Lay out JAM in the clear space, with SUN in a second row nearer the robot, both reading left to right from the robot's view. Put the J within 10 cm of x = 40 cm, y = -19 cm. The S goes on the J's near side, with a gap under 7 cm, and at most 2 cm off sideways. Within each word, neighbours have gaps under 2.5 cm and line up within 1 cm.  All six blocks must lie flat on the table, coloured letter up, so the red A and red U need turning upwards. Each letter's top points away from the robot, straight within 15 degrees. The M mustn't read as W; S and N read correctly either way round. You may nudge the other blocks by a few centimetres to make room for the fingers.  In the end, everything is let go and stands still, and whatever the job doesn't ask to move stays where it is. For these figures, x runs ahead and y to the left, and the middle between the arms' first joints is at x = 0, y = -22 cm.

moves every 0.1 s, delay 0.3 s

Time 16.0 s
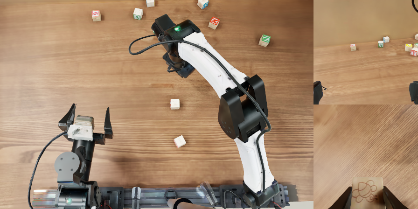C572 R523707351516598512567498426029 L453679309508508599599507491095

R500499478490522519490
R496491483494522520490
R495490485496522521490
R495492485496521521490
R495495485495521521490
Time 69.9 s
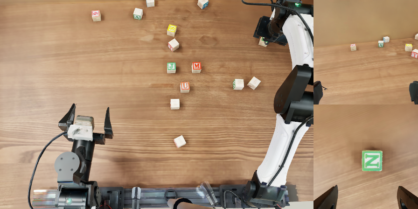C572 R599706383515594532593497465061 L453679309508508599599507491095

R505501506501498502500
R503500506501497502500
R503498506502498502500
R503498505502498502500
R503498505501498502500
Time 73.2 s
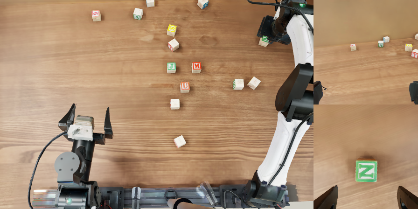C572 R602708386513593534594500466061 L453679309508508599599507491095

R502522499498502501500
R503516501
R503514500
R502512498
R501513499
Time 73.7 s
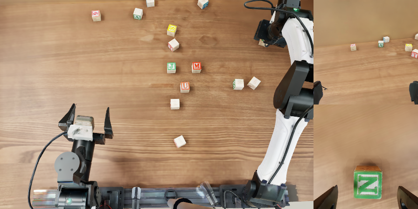C572 R603716387513594533594499466061 L453679309508508599599507491095

R501512500
R501513502
R502510503
R502505503
R502500504
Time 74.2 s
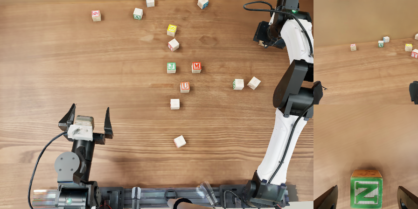C572 R603720388513594532594499465061 L453679309508508599599507491095

R502497504
R502497503
R502497503
R502497503
R502497503
R501498503
R501498502
R501498502
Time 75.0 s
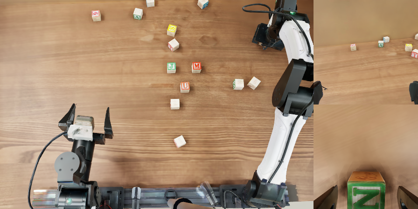C572 R603722388512594531594499465061 L453679309508508599599507491095

R501498502
R501498502
R501498502
R501498501
R501499501
R501498502
R501499501
R501498502
R501499501
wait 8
R499499500500500500460
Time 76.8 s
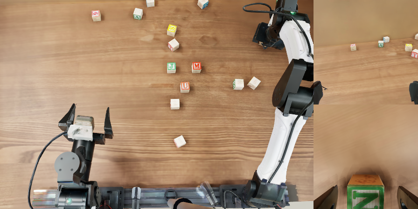C572 R604722388513594532594499465061 L453679309508508599599507491095

R500499500500500500460
R500499500500500500480
R500500500499500500492
R500499500500500500492
R500499500500500500492
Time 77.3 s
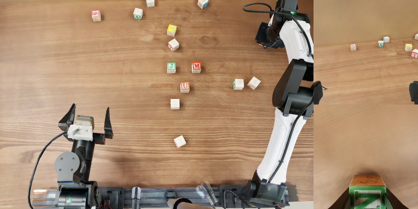C572 R604722388513594532593500464030 L453679309508508599599507491095

R500491503
R502482506499499500490
R496472503500494500490
R489467498501489499490
R478472485500482499490
R469466480501476499490
R475465486503480499490
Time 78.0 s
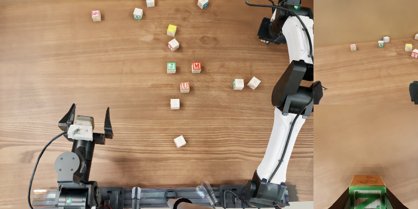C572 R604717389512594531594500465029 L453679309508508599599507491095

R471466488505478499490
R467474484504475499490
R462481477502471499490
R460481478502469499490
R459481479503468499490
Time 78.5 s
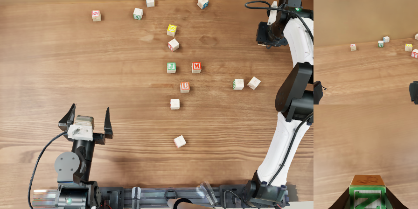C572 R597713382505595532599500484029 L453679309508508599599507491095

R460481479504468499490
R461482479504468500490
R461483479503468500490
R461484480504468500490
R461485478504467500490
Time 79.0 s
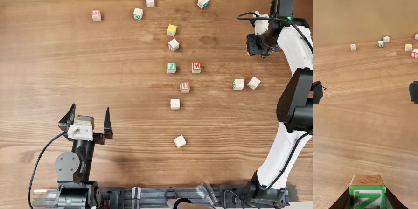C572 R585712373494595530599501517029 L453679309508508599599507491095

R461485478504467500490
R461485478504468500490
R461485477504468500490
R461486475503468500490
R462487473502468500490
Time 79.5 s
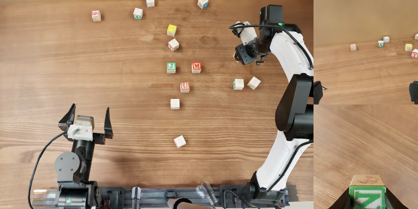C572 R573711366482595526587502550029 L453679309508508599599507491095

R463488473502468501490
R463488473503468501490
R463488473503468501490
R463489471503468501490
R464491471503468501490
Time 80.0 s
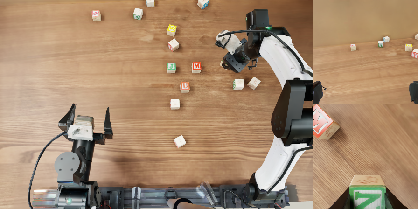C572 R560710358474595519564502577029 L453679309508508599599507491095

R466494470502468502490
R468496470502469502490
R469502470502470502490
R471506471502473502490
R477505476502478502490
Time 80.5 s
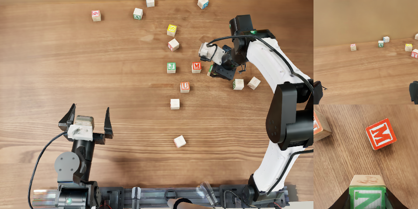C572 R548711350469595508534503594029 L453679309508508599599507491095

R483507483502483502490
R488508489503486502490
R490510490501488501490
R490512488500489501490
R491512489499490501490
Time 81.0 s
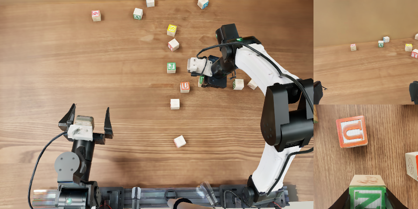C572 R541715343467594501509502600029 L453679309508508599599507491095

R492514489498492501490
R492514490497493501490
R491514490497494501490
R491514491497494501490
R491512491498494501490
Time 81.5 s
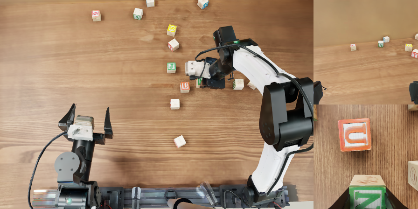C572 R540718343467594501502499600029 L453679309508508599599507491095

R492509491498495501490
R493507491498495501490
R494506490498495501490
R494506490498495501490
R494506490498496501490
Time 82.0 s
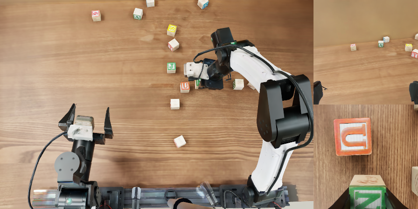C572 R539720343467594500500500600029 L453679309508508599599507491095

R494506490498496501490
R494506489497496501490
R494505489497496501490
R494505489497496501490
R494505489497496501490
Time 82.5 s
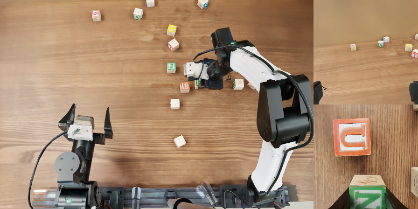C572 R539721343467594501500499600029 L453679309508508599599507491095

R494505489497496501490
R494505489497496501490
R495506490497496501490
R497504493498497500490
R499502496
R500501497
R500501497
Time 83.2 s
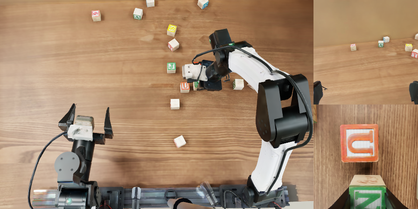C572 R537722342466594499497500600029 L453679309508508599599507491095

R500501497
R500501497
R500501497
R500500498
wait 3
R500500499500500500533
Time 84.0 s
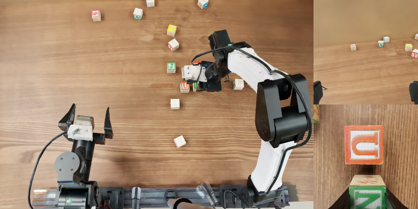C572 R537722341466594498496501600029 L453679309508508599599507491095

R500500500500500500533
R500500500500500500520
hold
hold
hold
R498491506
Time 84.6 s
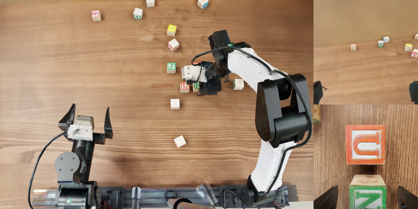C572 R537722341466594498496501600061 L453679309508508599599507491095

R496483511
R496469514502499497500
R496459515505497495500
R495456499506494488500
R495454486508491483500
R494459477511490481500
R495462479514492483500
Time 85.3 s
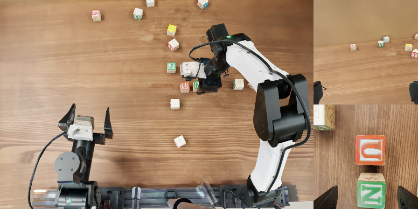C572 R536715339470595491494508599061 L453679309508508599599507491095

R500472478512495484500
R501483472509496482500
R499489469509496481500
R500489475509497483500
R499487476510498484500
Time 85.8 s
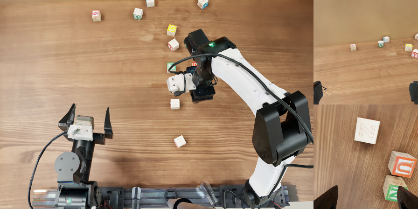C572 R530705327490599493477505597061 L453679309508508599599507491095

R499487476512497483500
R499488479512498486500
R497489478513498486500
R497490477513498485500
R498490480513498487500
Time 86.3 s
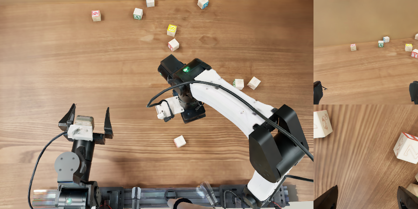C572 R525705311512599497466507594061 L453679309508508599599507491095

R497492484513499490500
R499494487512500491500
R499495489511500492500
R499496491510501494500
R502497497509502495500
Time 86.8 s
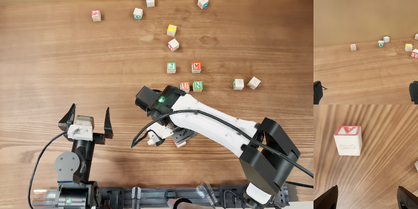C572 R522705299528596507457506590061 L453679309508508599599507491095

R502499499508502496500
R502501500507502496500
R502502499506502496500
R502503499506502496500
R502504499505501496500
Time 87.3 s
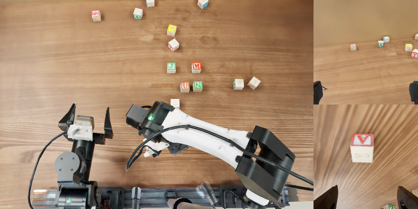C572 R520705293533593513455504589061 L453679309508508599599507491095

R502504499505501497500
R502502501505501497500
R502500504505502498500
R502499506505502499500
R502499507505502499500
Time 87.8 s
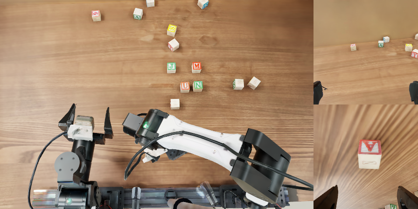C572 R519707290536592514454504589061 L453679309508508599599507491095

R502499507505501499500
R502499507505501499500
R502499507505501499500
R502499506505501499500
R502499506505501499500
R501499506504501499500
R500499505504501500500
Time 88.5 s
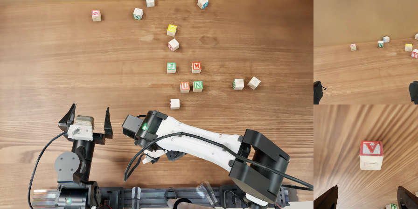C572 R519707290537592515455504589061 L453679309508508599599507491095

R500499505503501500500
R500499504503501500500
R500499504503501500500
R500499504503501500500
R500499504503501500500
R500499504503501500500
R500499504
R500499503
R500499502
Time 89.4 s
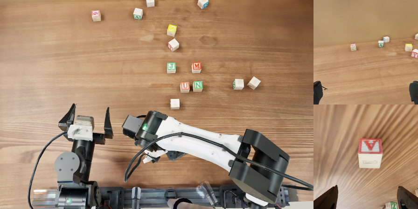C572 R520707290538591516455502589061 L453679309508508599599507491095

hold
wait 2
R500507501
R502514500
R503521499
R504523499
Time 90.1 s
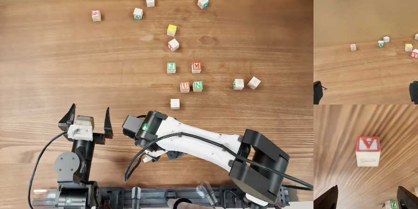C572 R520707291538591518456501590061 L453679309508508599599507491095

R503519499
R503515499
R501513500
R501512500
R502511500
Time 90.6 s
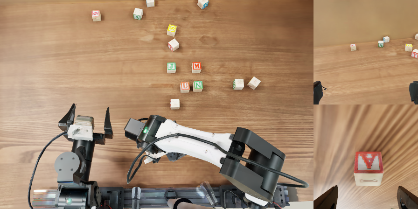C572 R520715291537591518456500590061 L453679309508508599599507491095

R502508500
R501507500
R501508501
R500510501
R501508500
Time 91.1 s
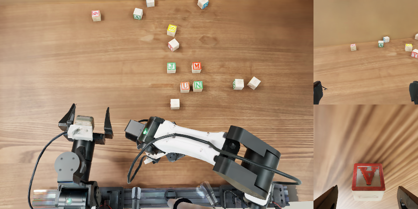C572 R520719291537591518456500590061 L453679309508508599599507491095

R502505500
R502503500
R502502500
R502502500
R502502500
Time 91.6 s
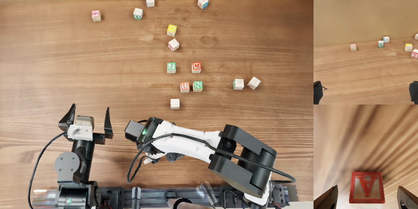C572 R520721291538591518456501590061 L453679309508508599599507491095

R501502500
R501502500
R501502501
R501502500
R501502500
R501501501
R501501500
R501502500
hold
hold
R501501500
R501501501
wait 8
R500500500500500500460
R500500500500500500460
R500500500500500500480
R500500500500500500492
R500500500500500500492
R500500500500500500492
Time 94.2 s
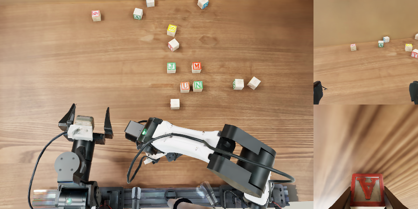C572 R520721291538591518456501590029 L453679309508508599599507491094

R497492502
R495483504499500502471
R493477507496501510490
R492473509493502518490
R492472509491502524490
R491475506489501527490
R494482502487499526490
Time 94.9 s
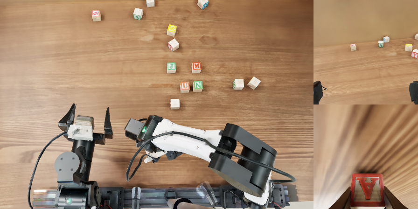C572 R520719292537591516457502590029 L453679309508508599599507491094

R496487501486499525490
R496488501486498527490
R495487501487498528490
R494487501488497529490
R492488501488497529490
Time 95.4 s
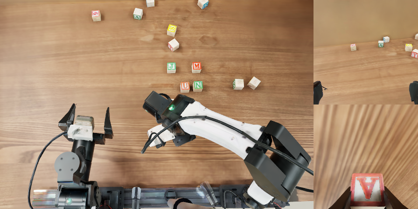C572 R520713298510599504463500593029 L453679309508508599599507491094

R492488501489497530490
R491488502489497530490
R491487502490497531490
R489487503491497532490
R490490502491498532490
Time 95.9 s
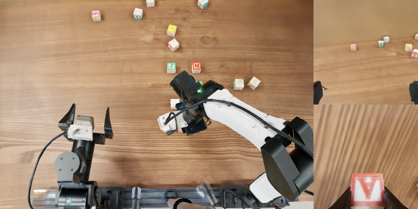C572 R522714303480598490467503594029 L453679309508508599599507491094

R490493502490498531490
R491496501490498531490
R490497502490498532490
R490497501491499532490
R489497502492499533490
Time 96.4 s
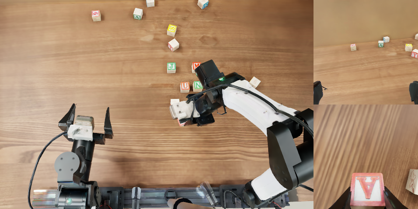C572 R523713307450585481469503595029 L453679309508508599599507491094

R489498501494500531490
R490498501495500529490
R491496500496500525490
R492493500498500520490
R492492503500501516490
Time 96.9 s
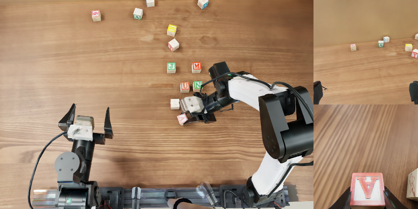C572 R522718309427563473470506595029 L453679309508508599599507491094

R492493504501501513490
R494496504500501511490
R495498503500501510490
R496498504500501508490
R497498504500501506490
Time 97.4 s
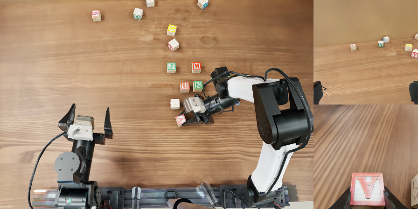C572 R521721309418549471469504595029 L453679309508508599599507491094

R498497503501501504490
R498497503501501503490
R499497502
R499497501
R499497501
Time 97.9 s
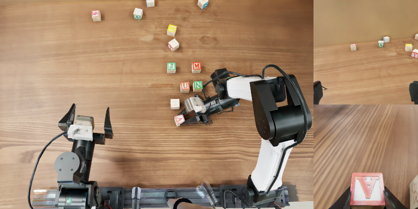C572 R520721310415544471470503595029 L453679309508508599599507491094

R499497501
R499497501
R499497501
R499497501
R499497501
R499497501
R499497500
R499497500
R500497500
R500497500
R499497500
R499497500
R499497500
R499497500
R499497500
R499497500
R499497500
R499498500
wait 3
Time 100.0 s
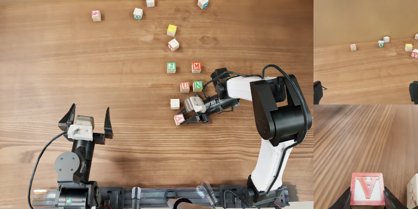C572 R520721310414543472470502595029 L453679309508508599599507491094

hold
R501500500500500500521
R501500500500500500521
R501500500500500500518
hold
hold
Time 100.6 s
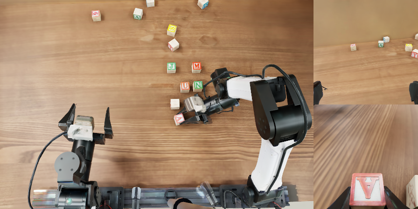C572 R520720310414543472470502595040 L453679309508508599599507491094

hold
R497496503
R495491506
R495486506
R495482507
R496478506
R496475507503499500500
R496470508505500500500
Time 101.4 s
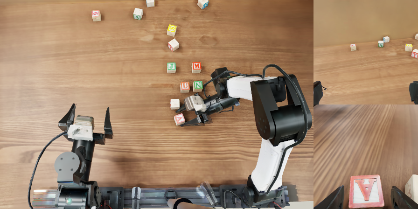C572 R520720310414542472471504596049 L453679309508508599599507491094

R496468510506501500500
R496470508506505497500
R496473507506509494500
R498478502503513491500
R499483497498515488500
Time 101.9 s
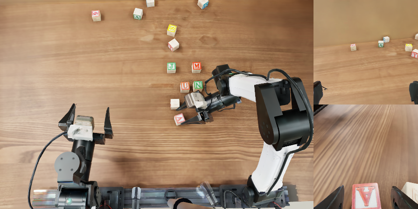C572 R519714311414543473472504596049 L453679309508508599599507491094

R500488496496519486500
R501490498496521485500
R502491498494523484500
R503492500494524483500
R504492502495525483500
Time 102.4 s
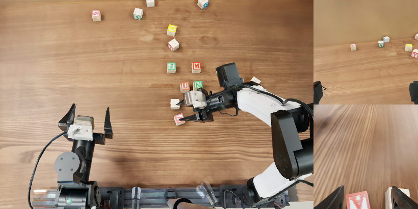C572 R518707312414551491488497599049 L453679309508508599599507491094

R505492504496526483500
R506491505497527484500
R507492506497528484500
R508491506497528484506
R509492505496528484506
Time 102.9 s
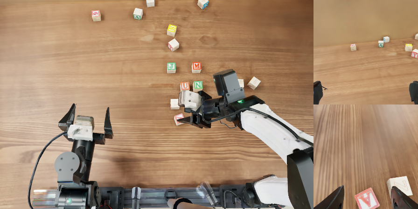C572 R518703311425565508513502599049 L453679309508508599599507491094

R508488507497528485500
R506481512499528486500
R504478514501528488500
R503479513501528488500
R504485511500528489500
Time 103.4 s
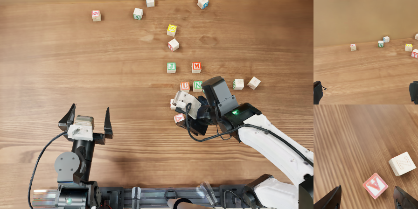C572 R519703308444581518541507591054 L453679309508508599599507491094

R503489512500528489500
R503495512499528489505
R504499510497528489505
R503498511497528491500
R502497512498527492500
